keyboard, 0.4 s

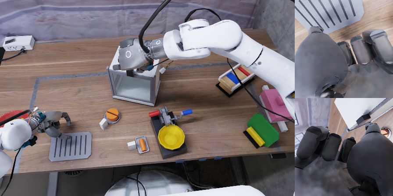R -57 595 502, -7 85 52, 98 17 -14, 41, tips -35 -132 249, -32 -184 251, -8 -135 152, 11 -139 143, 32 -146 135. L -316 820 366, 32 94 -13, -28 22 93, 50, tips -25 138 243, -24 198 242, 0 141 147, 18 145 139, 35 150 128. Camera 885, 0 84 54, 100 0 0

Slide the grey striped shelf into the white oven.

R> z3 L> a1 f22 x1
